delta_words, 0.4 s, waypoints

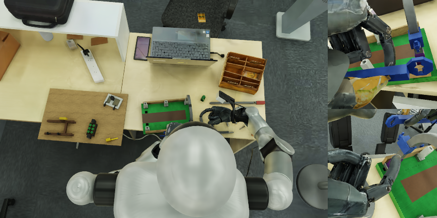R 204 1190 360, -84 -6 -54, -48 55 69, 55, tips 24 100 131, 18 160 138, 2 107 74, -19 110 78, -39 109 74. L 103 1224 286, 17 98 1, -11 3 -99, 13, tips 56 -118 110, 55 -138 127, 28 -105 67, 7 -114 72, -12 -119 68. Camera 1323, 0 94 33, 100 0 0

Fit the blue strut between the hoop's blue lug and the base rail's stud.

R right 0 tipaway 0 open 5t500501500i500499500 L left 1 down 2 away 21 tipaway 0 close 13t500501501
